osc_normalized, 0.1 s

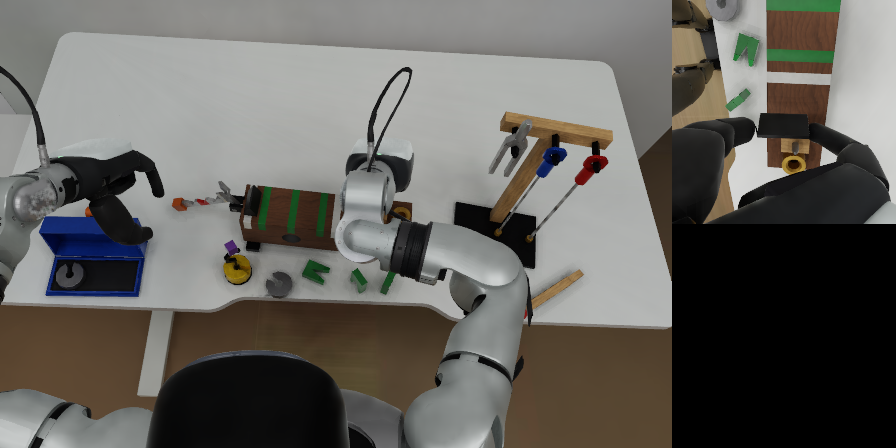R 377 -111 149, -6 2 -100, 99 -12 -6, 43, tips -10 80 195, -13 141 197, -17 98 120, -37 101 116, -58 102 120. L 360 201 169, -7 -34 -94, 99 -15 -1, 55, tips -6 68 202, -4 138 207, 5 92 125, 26 97 121, 46 100 126. Camera -22 -13 868, 45 -7 -89, -5 -100 5

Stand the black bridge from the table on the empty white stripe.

[0.009, 0.026, -0.029, 0.003, -0.003, 0.000, 0.43, 0.000, 0.000, 0.000, 0.000, 0.000, 0.000, 0.000, 0.000, 0.000, 0.000, 0.000, 0.000, 0.000, 0.000, 0.000, 0.000, 0.000, 0.000, 0.000, 0.000, 0.000, -0.20, 0.000, 0.000, 0.000, 0.000, 0.000, 0.000, 0.000, 0.000, 0.000, 0.000, 0.000, 0.000, 0.000, 0.000, 0.000]
